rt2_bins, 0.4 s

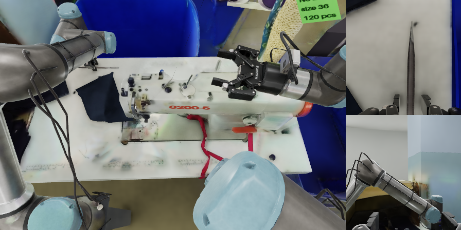R 349 -121 432, 25 97 1, 97 -25 0, 88. L 688 363 14, -1 0 -100, 100 1 -1, 34. Camera 9 -4 851, 43 -2 -90, -1 -100 2

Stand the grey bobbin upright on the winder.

0 128 128 128 128 128 128 1 113 134 185 128 128 128 155
